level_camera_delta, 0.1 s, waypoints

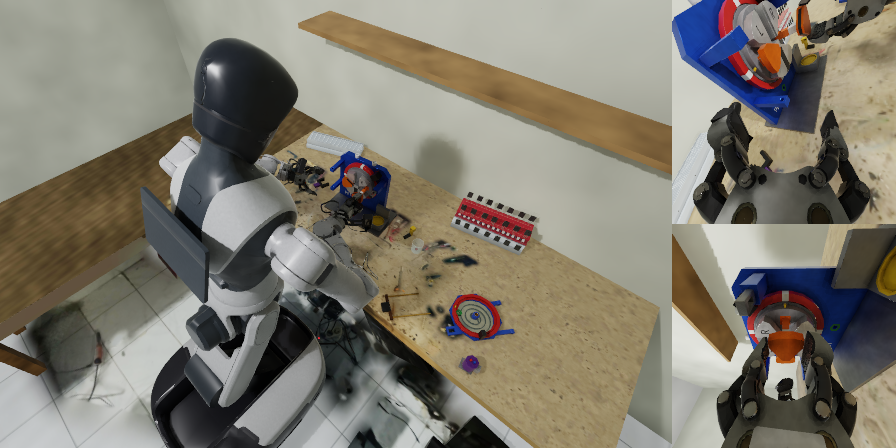R 100 1000 955, 60 0 80, 0 100 0, 48. L -66 1026 1077, 96 17 -22, -27 44 -86, 99. Camera 1164, 0 77 63, 100 0 0

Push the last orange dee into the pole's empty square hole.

R502499502500499500455 L500500500500500501501
